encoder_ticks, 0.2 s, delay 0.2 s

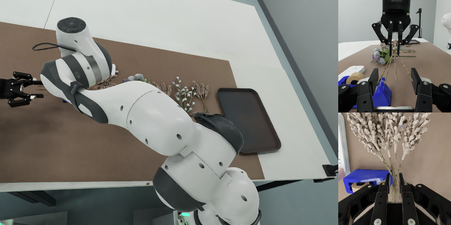R joints 84 34 -45 -88 21 118 120, 476 115 125, 11 1 -99, -99 -11 -11, 20. L joints -5 15 17 -139 -85 82 158, 459 257 128, 11 -99 0, -99 -11 -7, 56. Camera -36 -5 851, 49 -27 -82, -8 -96 27
2998,2435,1538,1049,2291,3385,3414,20,1985,2220,2241,468,1085,2977,3845,56

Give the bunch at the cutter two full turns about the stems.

3001,2435,1535,1048,2291,3385,3414,51,1986,2224,2241,472,1088,2974,3831,40
